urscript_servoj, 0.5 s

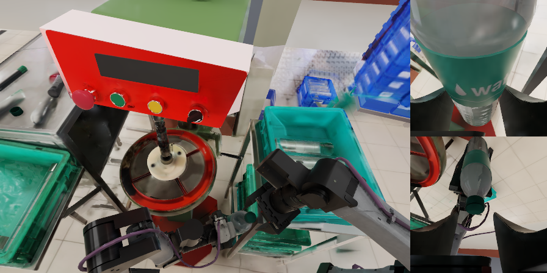R joints 51 80 91 -86 -2 104, 142 -74 245, 13 21 -97, -78 -58 -23, 56. L joints -63 100 17 72 5 13, 171 -40 55, 37 -91 -19, -92 -33 -20, 61. Camera -48 70 805, 64 -1 -77, 2 -100 3
servoj([0.8868, 1.3979, 1.5824, -1.5085, -0.0329, 1.8133]) # right
rq_move(91) # right
servoj([-1.0980, 1.7514, 0.2967, 1.2634, 0.0821, 0.2214]) # left
rq_move(77) # left

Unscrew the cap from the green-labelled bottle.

servoj([0.8722, 1.3905, 1.5042, -1.4434, -0.0374, 1.8202]) # right
rq_move(89) # right
rq_move(194) # left
